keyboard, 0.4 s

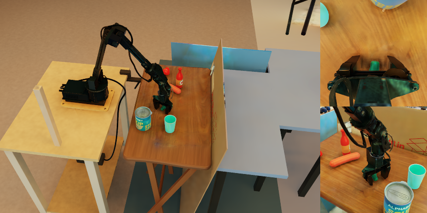R 12 959 951, 1 100 0, -84 1 54, 46. Camera 974, 0 71 71, 100 0 0

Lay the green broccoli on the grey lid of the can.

> f1 x14
